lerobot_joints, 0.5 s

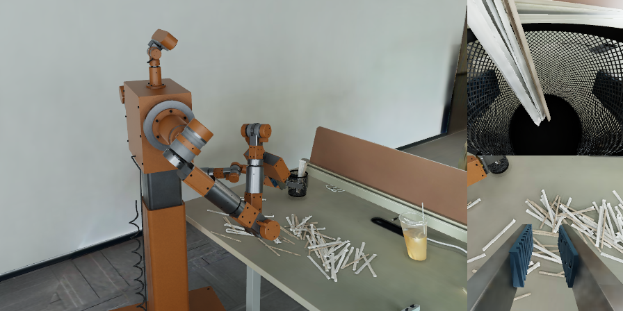R joints 135 -90 -109 -124 18 131 17, 402 -155 212, 53 17 -83, 30 -95 0, 24. L joints -93 -98 120 -88 23 20 -19, 643 112 76, 89 -39 -24, -39 -92 1, 88. Torso joints 140. Base. Camera -348 -1537 895, 36 87 -34, 92 -38 0
{"right_j1.pos": 135.4, "right_j2.pos": -90.0, "right_j3.pos": -109.1, "right_j4.pos": -124.3, "right_j5.pos": 18.1, "right_j6.pos": 131.5, "right_j7.pos": 16.8, "right_grip.pos": 27, "left_j1.pos": -93.4, "left_j2.pos": -98.3, "left_j3.pos": 119.6, "left_j4.pos": -88.4, "left_j5.pos": 23.3, "left_j6.pos": 20.2, "left_j7.pos": -18.9, "left_grip.pos": 100, "t1.pos": 140.2, "forward.pos": 0.0, "left.pos": 0.0, "turn_left.pos": 0.0}

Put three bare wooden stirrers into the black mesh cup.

{"right_j1.pos": 135.4, "right_j2.pos": -90.0, "right_j3.pos": -109.1, "right_j4.pos": -124.3, "right_j5.pos": 18.1, "right_j6.pos": 131.5, "right_j7.pos": 16.8, "right_grip.pos": 26, "left_j1.pos": -93.2, "left_j2.pos": -99.1, "left_j3.pos": 118.2, "left_j4.pos": -85.1, "left_j5.pos": 23.9, "left_j6.pos": 17.1, "left_j7.pos": -18.7, "left_grip.pos": 84, "t1.pos": 140.2, "forward.pos": 0.0, "left.pos": 0.0, "turn_left.pos": 0.0}
